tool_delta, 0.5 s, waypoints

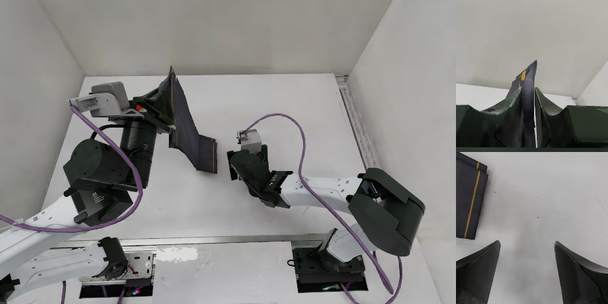R 65 766 406, -15 51 85, 98 -4 19, 66. L -129 396 369, 10 -28 95, 92 -33 -19, 12. Camera 856, 1 87 50, 100 -1 0

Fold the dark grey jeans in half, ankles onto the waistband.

R511437513499509504499 L503500500499501499488
